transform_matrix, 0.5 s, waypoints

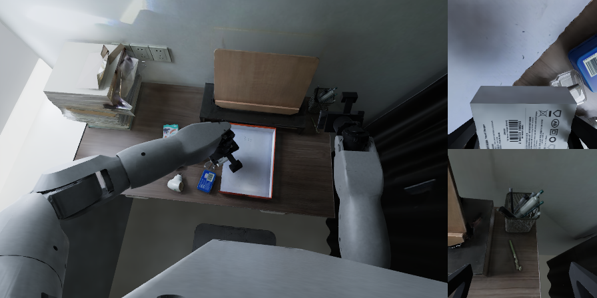R 595 -297 234, 79 -10 -61, -1 -99 15, 89. L 446 106 80, -2 2 -100, -64 77 3, 72. Base. Head 5 69. Camera 155 64 945, 35 4 -94, 10 -99 -1
right matrix: 0.618 -0.014 0.786 0.595 0.106 -0.989 -0.100 -0.297 0.779 0.145 -0.610 0.234; gripper: 0.089
left matrix: -0.765 -0.643 -0.023 0.446 -0.644 0.765 0.021 0.106 0.004 0.030 -1.000 0.080; gripper: 0.072
base: 0.000 0.000 0.000
head: 0.094 1.213

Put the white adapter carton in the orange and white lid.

right matrix: 0.618 -0.014 0.786 0.595 0.106 -0.989 -0.101 -0.296 0.779 0.145 -0.610 0.234
left matrix: -0.921 -0.388 -0.014 0.496 -0.389 0.921 0.024 0.044 0.004 0.027 -1.000 0.079; gripper: 0.069
base: 0.000 0.000 -0.001
head: 0.094 1.214
